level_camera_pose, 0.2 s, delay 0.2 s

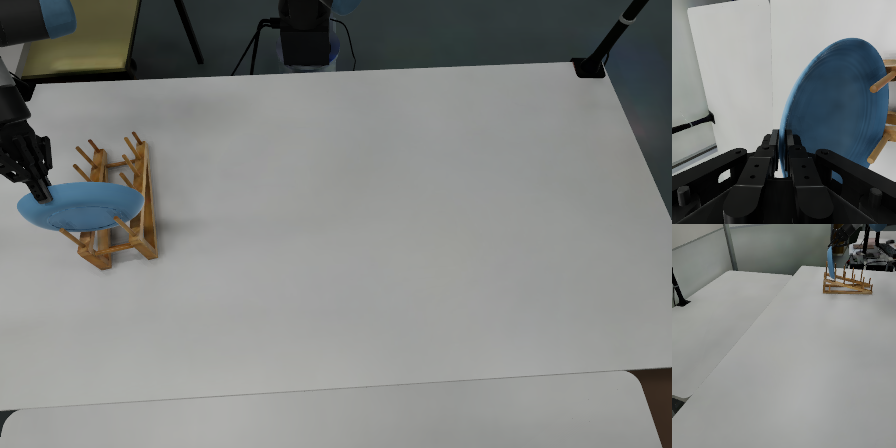R -465 593 334, 27 71 -65, -5 68 73, 5. Camera 864, 1 91 42, 100 -1 0
R384648334527571435495568573005

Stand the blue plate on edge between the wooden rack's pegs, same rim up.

R384649334527571435495568573000
